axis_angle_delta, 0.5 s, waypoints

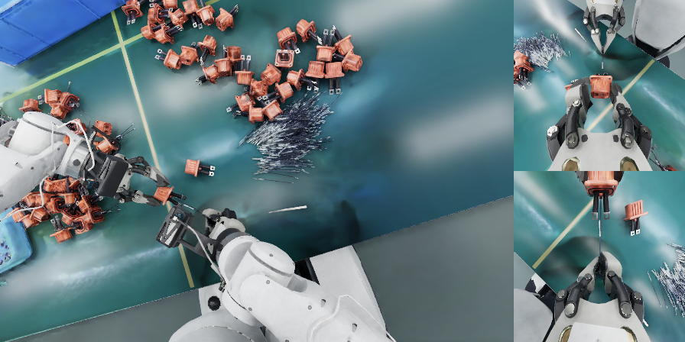R 238 -27 58, 49 46 -74, 67 -74 -1, 1. L 325 51 91, -62 -62 -48, -71 71 0, 34. Camera 209 -269 713, 14 17 -98, -32 -93 -21

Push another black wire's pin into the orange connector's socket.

right position: 1.9 1.5 0.4; rotation: 0.71 -0.23 0.67 0.1; gripper: 0.0
left position: 0.0 0.0 0.0; rotation: -0.13 0.64 0.76 0.1; gripper: 0.0
